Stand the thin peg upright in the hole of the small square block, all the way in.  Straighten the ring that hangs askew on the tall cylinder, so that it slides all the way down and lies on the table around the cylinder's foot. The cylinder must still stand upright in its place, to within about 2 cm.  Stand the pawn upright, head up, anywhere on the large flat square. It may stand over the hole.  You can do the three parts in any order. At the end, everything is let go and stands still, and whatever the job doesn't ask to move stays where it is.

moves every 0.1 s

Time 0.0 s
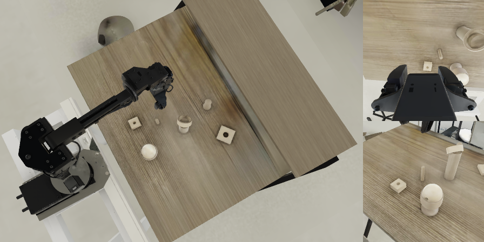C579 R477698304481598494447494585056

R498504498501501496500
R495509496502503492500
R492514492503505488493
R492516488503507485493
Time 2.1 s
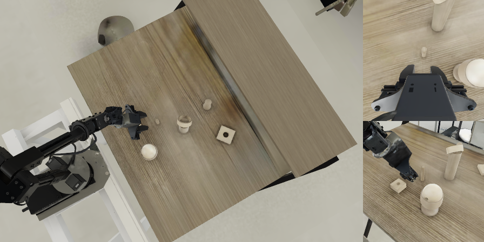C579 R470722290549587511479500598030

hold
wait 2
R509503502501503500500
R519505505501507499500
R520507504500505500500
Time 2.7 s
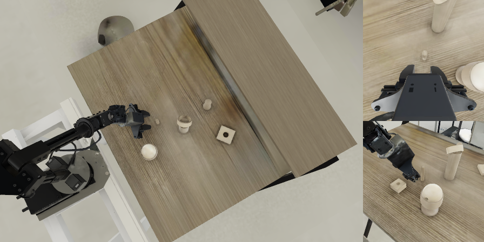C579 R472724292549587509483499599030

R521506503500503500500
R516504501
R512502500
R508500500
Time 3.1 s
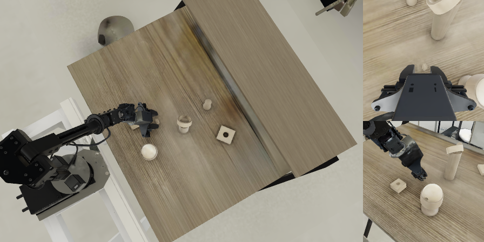C579 R477726292549587508485499599030

R505499499
R503498500500500499471
R503498501500500499471
R503499500500500499485
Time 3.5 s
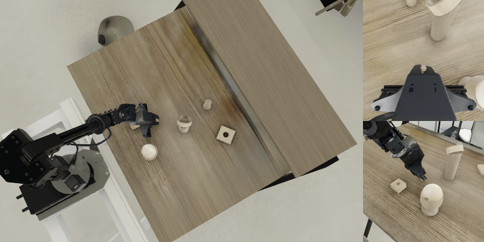C579 R478726292549587508485500599007

R503498500500501499494
R502499500500501500494
R501499500501501500494
hold
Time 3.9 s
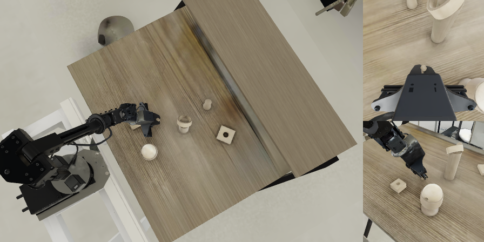C579 R478725293550586508485500599007

hold
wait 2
R498491500500499500494
R496482500499499499494
R485477496500496499494
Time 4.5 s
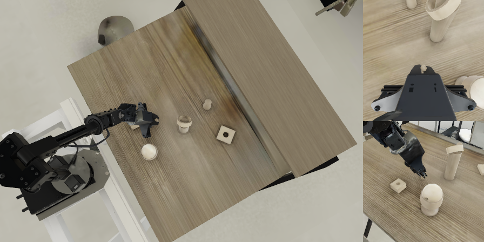C579 R477722292548587508483500599007

R474476493500491500494
R473482493502485500494
R476489495503480499494
R479494494503480498494
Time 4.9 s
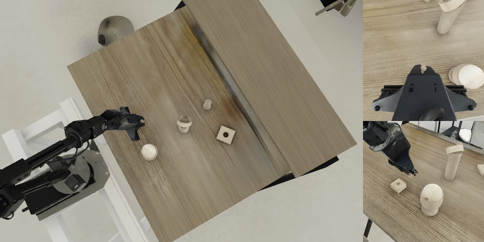C579 R467716289544588519459501591007

R481496495504480496494
R483498495507483492494
R485499495510486489494
R488500497511489486494
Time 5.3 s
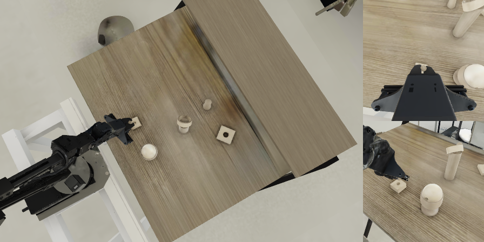C579 R460716288547579540437499578007

R490501498512493485494
R492503498510495488494
R494504497508498490494
R496504497506500493494
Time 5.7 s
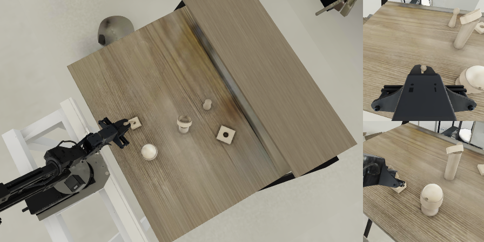C579 R458716288559561553433500574007

R495505498503499497494
R497504499
R497503499
R498501499
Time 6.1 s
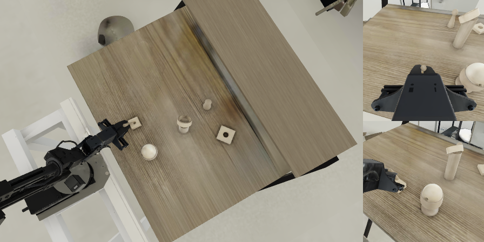C579 R458717287560559554433500574007

R498501500
R498501500
hold
hold
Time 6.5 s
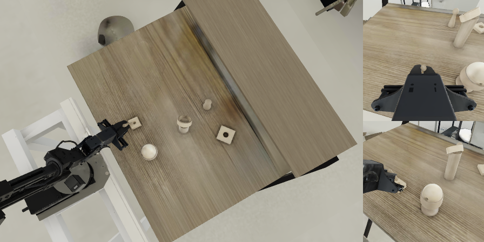C579 R458717287560559554433500574007

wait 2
R505504506501500499494
R510508512501499498494
R505515506498499502494
R502516499498501503494
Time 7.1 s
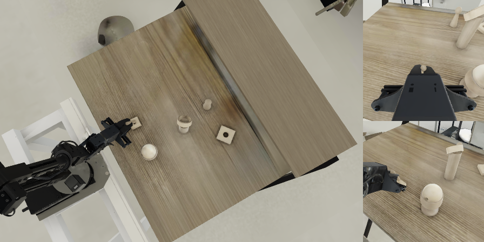C579 R460721289560558556432500573007

R500511497
R498509497
R497505498
R495504497499499501494
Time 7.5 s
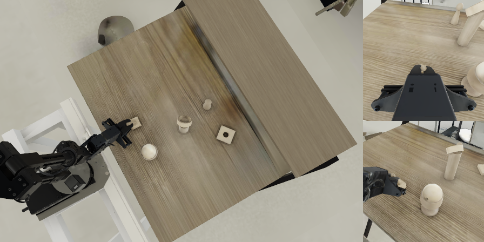C579 R459723289560558555432500573007

R497501499
R500499500
R501498502497500503494
R502498502494501506494
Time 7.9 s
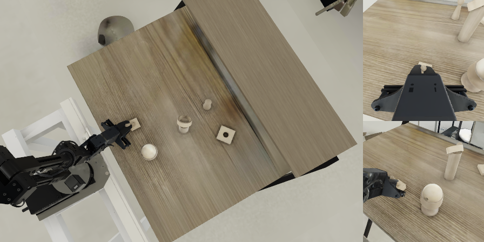C579 R458724288557563553432500573007

R502496503493500507494
R502496503493500507494
R503496503493500507494
R503497503493501508494
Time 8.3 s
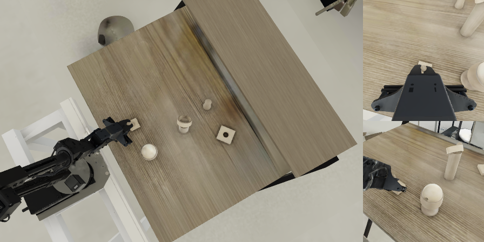C579 R459723289548576544432500574007

R504499502493502508494
R504500501493502508494
R504499503494501507494
R502498505494500506494
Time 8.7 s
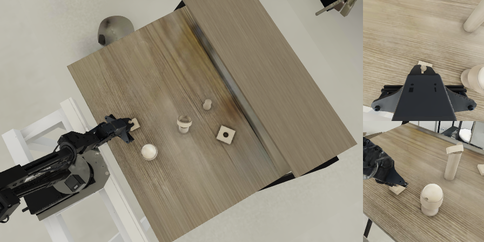C579 R459723289539585536433499575007

R503501505497500503494
R504503505
R502505503
R503501503
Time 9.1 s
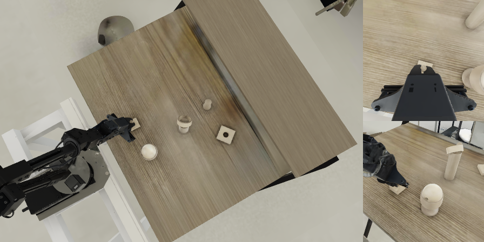C579 R459725290537587533434500575007

R502500502
R502499502
R502499502
R502499502
R502499502
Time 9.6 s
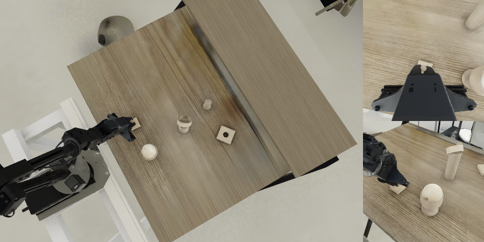C579 R460724290537587533434500575007

hold
hold
hold
R500500500500500500516
R500500501501500500516
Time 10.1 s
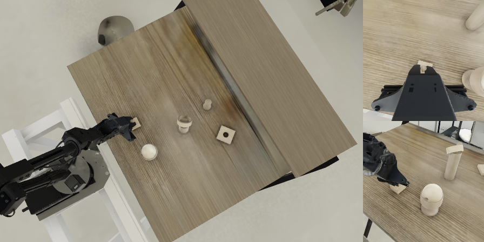C579 R460724290537587533433500575016

R500500501500499500511
hold
hold
hold
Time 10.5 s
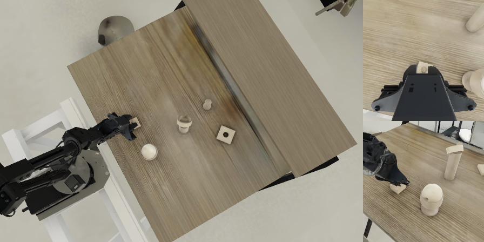C579 R460724290537586534433500574022

hold
R497490497
R494478494
R496465493501501498500
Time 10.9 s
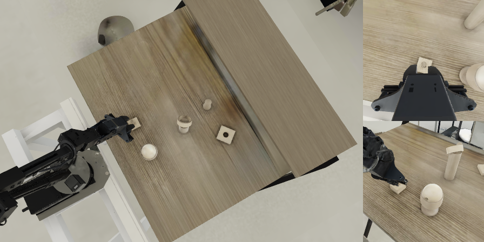C579 R458720289535588532433500574022

R499458492502501497500
R520468493495495495513
R541479495488490494513
R549491494484490498519
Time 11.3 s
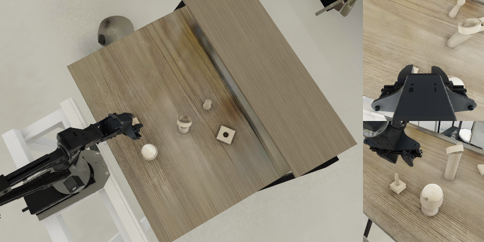C579 R468708287539588527424514564036

R549499493484488500513
R542501494487488501514
R535501494490490501508
R524501496493493501507
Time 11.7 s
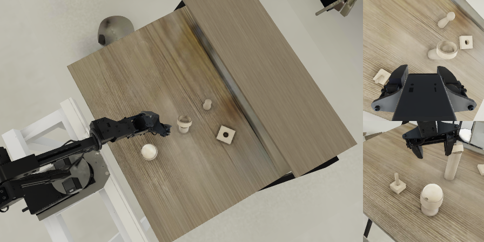C579 R484707286536592517414525545053

R516501497495495502500
R507501497497497501500
R502501497
hold
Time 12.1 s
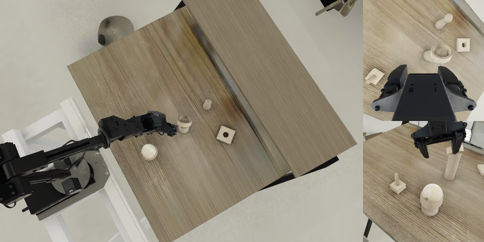C579 R487707285535592516413526541056

R500501498
R500501498
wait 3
R508502503
R517504507501500499500
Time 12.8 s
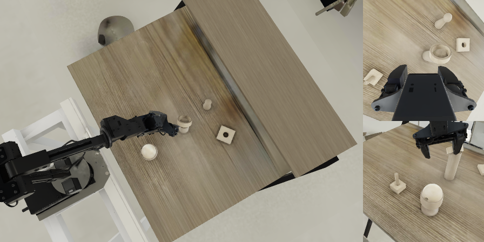C579 R489707286534593515412526541056

R521506509
R521507510
R519506509
R516506507500501501500
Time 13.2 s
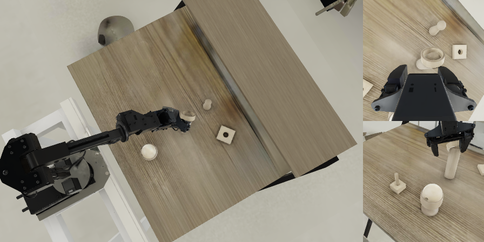C579 R496710289534593515412525541056

R512504505
R510502505
R505501503
R502500501
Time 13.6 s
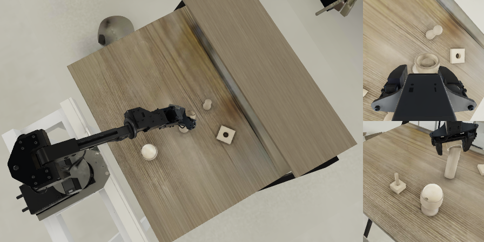C579 R499711290534593515412525541056

R501499501501500499479
R501499501501500500479
R501499501500500500488
R501499501500500499494
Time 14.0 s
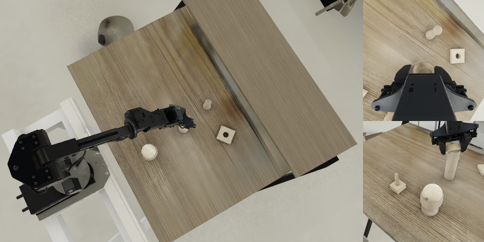C579 R499711290534593515412525541041

R500499501500500500494
R500500501500500500494
R501499501500500500505
hold
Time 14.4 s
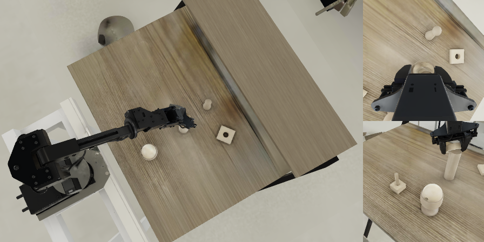C579 R500710290534593515412525541040

hold
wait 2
R500498499503502496500
R499498498506505493500
R499497497508508491500
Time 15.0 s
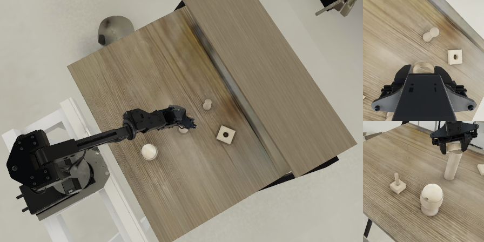C579 R500711290540590518416528546040

R499495497509510491500
R499496496509511492500
R499496496509510492500
R499496495510509491500
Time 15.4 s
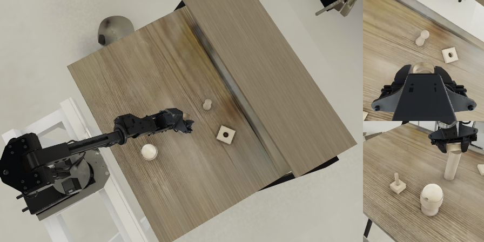C579 R500710290553582523428529563040

R499496495510509492500
R499497495511510493500
R499497495511510493500
R499498495512509494500
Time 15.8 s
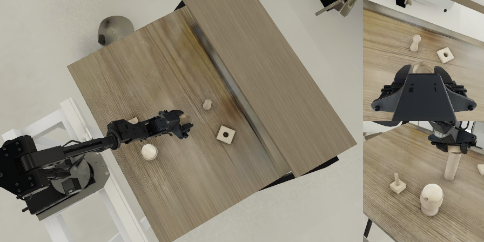C579 R500710289564572527440525576040

R499499496512509495500
R498502496512509496500
R499505496512509497500
R499505496512508497500
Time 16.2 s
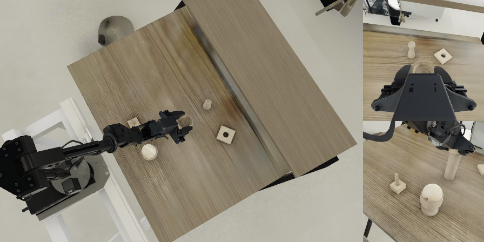C579 R501709288573561530453513587040

R499504497512508497500
R498510497510507498500
R499513497510507499500
R498517500506503501500
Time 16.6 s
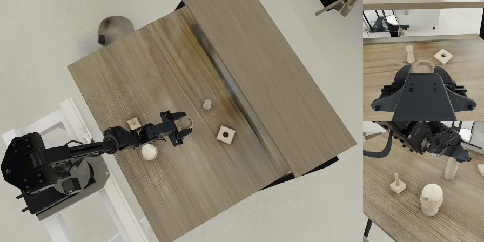C579 R501712288578553533461501592040

R496520503501499501500
R496514502
R497507501
R498502500
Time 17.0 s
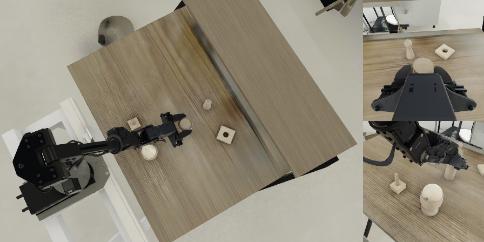C579 R501716288578553533462500592040

hold
hold
hold
hold
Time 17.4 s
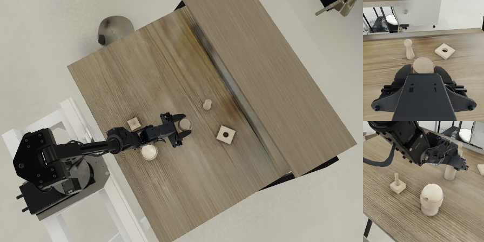C579 R500717288578553533462500592040

hold
hold
R500500500500500500516
R500500500500500501516
R500500500500500501511
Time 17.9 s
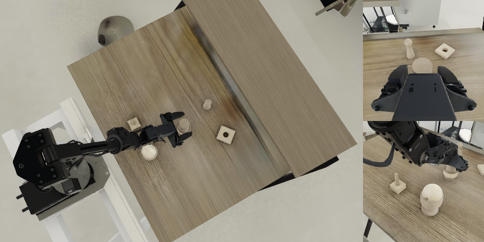C579 R500717288578554533461500592055

hold
hold
hold
hold
R495490498
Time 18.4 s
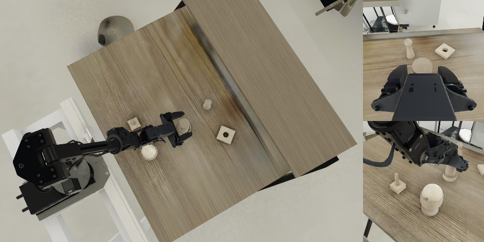C579 R500717288578554532462500592056

R489481495
R492470500500499501487
R498464506499498503487
R513477520495497510490
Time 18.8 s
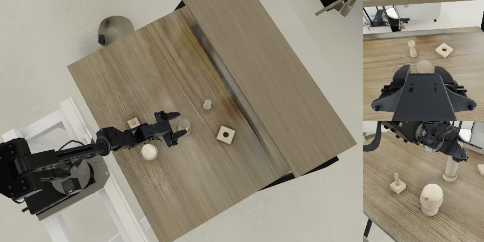C579 R498708288572562532460500592043

R526492532492495516500
R526506532493496516500
R521516526493497514500
R514517517496498508500
